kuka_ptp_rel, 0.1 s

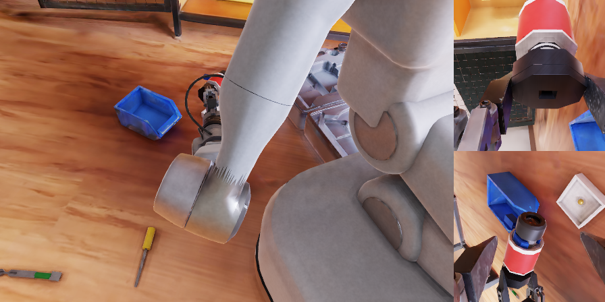R joints -12 55 -60 81 147 -14 13, 492 54 206, 26 72 -64, -32 -56 -77, 73. L joints 80 -58 -1 -78 63 7 -35, 433 203 172, 95 -27 -12, -11 6 -99, 52. Camera -350 484 867, 60 -26 -75, -40 -92 0

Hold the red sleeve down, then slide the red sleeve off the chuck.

R: PTP_REL {A1 -0.12, A2 0.39, A3 0.15, A4 -0.40, A5 0.39, A6 -0.33, A7 -0.18}
R: GRIP(73.7)
L: PTP_REL {A1 -0.53, A2 -0.43, A3 0.04, A4 0.86, A5 -0.03, A6 -0.34, A7 -0.72}
L: GRIP(10.9)
